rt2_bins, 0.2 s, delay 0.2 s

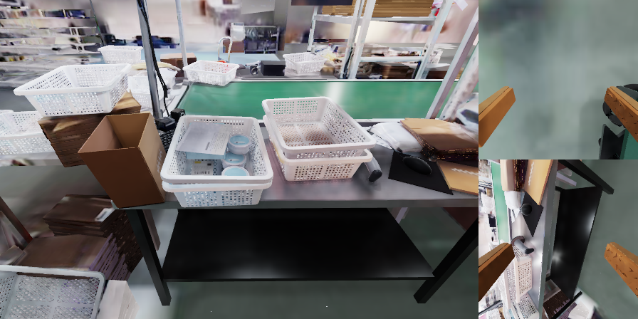R 599 -688 178, 75 -8 -65, -66 -14 -74, 72. L 269 410 -401, 21 -1 -98, 0 -100 1, 72. Base. Head 0 33. Camera 332 -1 521, 84 0 -55, 0 -100 0

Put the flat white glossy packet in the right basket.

0 125 155 158 144 126 116 0 128 128 128 128 128 128 0 128 128 128 128 128
